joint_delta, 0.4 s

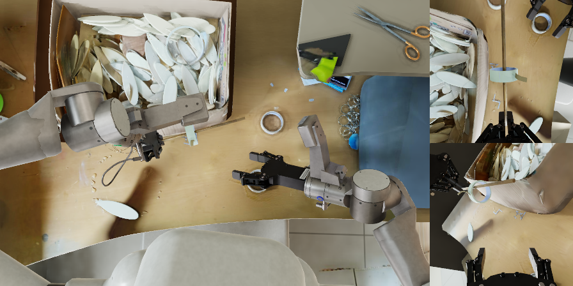R joints -28 45 -9 -123 50 36 29, 258 -62 102, 25 87 -43, 61 -49 -62, 70. L joints 66 125 -59 -131 -89 58 -3, 292 118 168, 7 -25 -96, -96 -29 0, 4. Camera 106 1 1105, 19 1 -98, 3 -100 0

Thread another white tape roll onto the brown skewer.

R505626472450337451509501 L500500500500500500500496
